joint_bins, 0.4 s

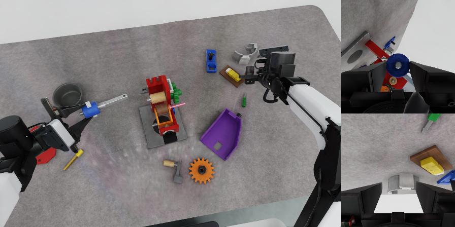R joints -8 124 87 -9 1 0, 555 -381 63, 68 -11 -72, 15 99 -1, 55. L joints 4 98 58 9 50 80, 447 200 164, 60 -73 -33, 63 17 76, 38. Camera 162 1 748, 38 -6 -92, -16 -99 0

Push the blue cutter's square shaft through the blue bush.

128 128 128 128 128 128 154 110 137 118 147 130 127 0
